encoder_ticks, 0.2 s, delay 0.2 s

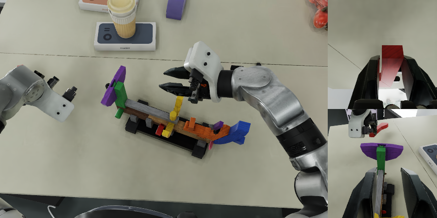R joints -72 -51 48 8 62 28 45, 334 16 216, 13 93 -33, 99 -14 0, 24. L joints -58 78 -57 16 24 -12 -63, 328 316 72, 30 21 -93, -87 45 -18, 22. Camera 62 -18 683, 41 6 -91, 14 -99 0
1234,1464,2589,2145,2758,2364,2558,24,1388,2932,1398,2229,2317,1911,1333,22

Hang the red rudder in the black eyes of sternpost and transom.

1234,1464,2589,2145,2758,2364,2558,24,1389,2977,1484,2184,2129,2042,1294,10
